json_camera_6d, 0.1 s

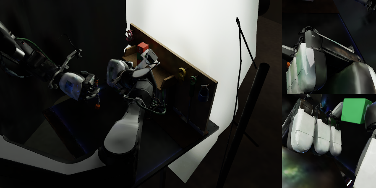R -21 -41 955, 25 47 85, 78 42 -47, 28, tips 37 98 65, 38 43 71, 24 73 2, 39 70 -12, 51 69 -27. L -183 -26 1060, 53 17 83, 67 52 -53, 17, tips 12 -96 85, 10 -53 86, 14 -77 23, 30 -77 13, 48 -76 3. Camera 775, 0 -75 -67
{"right": {"position": [-0.021, -0.041, 0.955], "rotation": [0.573, -0.777, 0.261, 0.780, 0.418, -0.466], "gripper": 0.028, "thumb": [0.037, 0.098, 0.065], "index": [0.038, 0.043, 0.071], "middle": [0.024, 0.073, 0.002], "ring": [0.039, 0.070, -0.012], "little": [0.051, 0.069, -0.027]}, "left": {"position": [-0.183, -0.026, 1.060], "rotation": [0.522, -0.838, -0.158, 0.670, 0.518, -0.532], "gripper": 0.017, "thumb": [0.012, -0.096, 0.085], "index": [0.010, -0.053, 0.086], "middle": [0.014, -0.077, 0.023], "ring": [0.030, -0.077, 0.013], "little": [0.048, -0.076, 0.003]}}

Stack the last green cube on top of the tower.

{"right": {"position": [-0.032, -0.081, 0.948], "rotation": [0.562, -0.789, 0.247, 0.785, 0.414, -0.460], "gripper": 0.000, "thumb": [0.037, 0.098, 0.065], "index": [0.038, 0.043, 0.071], "middle": [0.024, 0.073, 0.002], "ring": [0.039, 0.070, -0.012], "little": [0.051, 0.069, -0.027]}, "left": {"position": [-0.178, -0.032, 1.063], "rotation": [0.471, -0.846, -0.252, 0.646, 0.525, -0.554], "gripper": 0.000, "thumb": [0.012, -0.096, 0.085], "index": [0.010, -0.052, 0.086], "middle": [0.014, -0.077, 0.023], "ring": [0.030, -0.077, 0.013], "little": [0.048, -0.076, 0.003]}}
